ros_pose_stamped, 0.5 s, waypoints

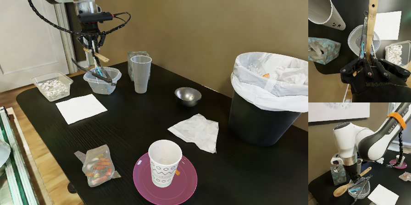R 490 355 177, 3 -13 -99, -99 11 -4, 16. Camera 119 -489 498, 56 61 -56, 76 -65 5
pose: {position: {x: 0.4903, y: 0.3548, z: 0.1767}, orientation: {x: 0.666, y: -0.743, z: 0.058, w: 0.033}}
gripper: {position: 0.0161}

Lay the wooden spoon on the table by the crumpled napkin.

pose: {position: {x: 0.4801, y: 0.3490, z: 0.1781}, orientation: {x: 0.674, y: -0.736, z: 0.044, w: 0.046}}
gripper: {position: 0.0001}
